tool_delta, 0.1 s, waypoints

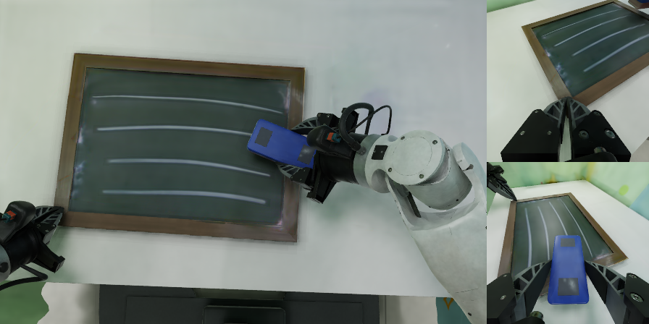R 80 897 197, -65 71 27, 39 0 92, 56. L -304 936 98, 33 81 48, 82 1 -57, 0. Camera 960, 0 98 19, 100 0 0

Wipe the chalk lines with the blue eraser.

R521509518499501500460 L496501501499499499500
